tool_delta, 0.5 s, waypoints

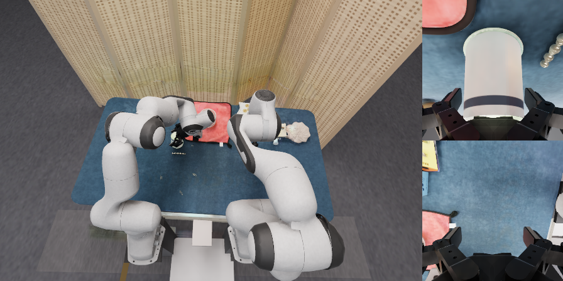R 198 924 530, 0 100 -1, 4 -1 -100, 85. L -210 1178 703, -70 71 1, -1 -1 -100, 85. Camera 1231, 2 86 51, 100 -2 0

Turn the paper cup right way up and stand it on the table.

L496500498500500500500
